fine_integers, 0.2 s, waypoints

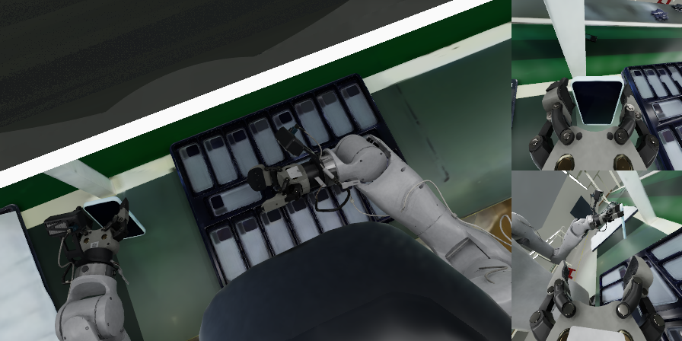R 332 -38 216, 5 100 6, 72 0 -70, 104. L 443 275 162, 89 -23 -38, -19 -97 14, 87. Camera 191 18 1015, 23 -9 -97, -39 -92 0
33221,-3772,21629,-14473,-5659,-6743,10370,44317,27470,16203,24352,-1271,15977,8709

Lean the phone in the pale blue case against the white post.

33266,-3726,21711,-14459,-5619,-6757,10388,44876,28659,15293,24901,-771,16678,6206
